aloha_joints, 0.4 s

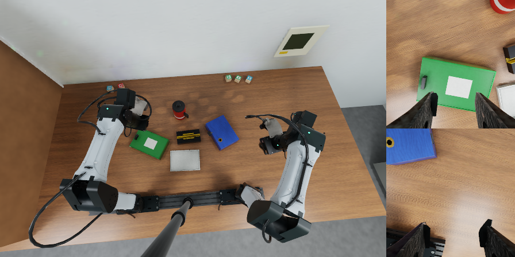R joints -34 74 71 -78 -9 -46, 209 -354 215, 21 4 -98, 21 -98 0, 57. L joints -8 95 85 -65 2 9, 355 191 194, 24 -8 -97, -29 -96 0, 43. Camera 55 -27 896, 34 -2 -94, -8 -100 -1
[-0.147, 1.650, 1.484, -1.131, 0.034, 0.151, 0.41, -0.588, 1.295, 1.239, -1.364, -0.156, -0.795, 0.55]

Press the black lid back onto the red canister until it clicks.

[-0.011, 1.474, 1.340, -1.175, 0.076, 0.273, 0.42, -0.588, 1.295, 1.239, -1.364, -0.156, -0.795, 0.55]
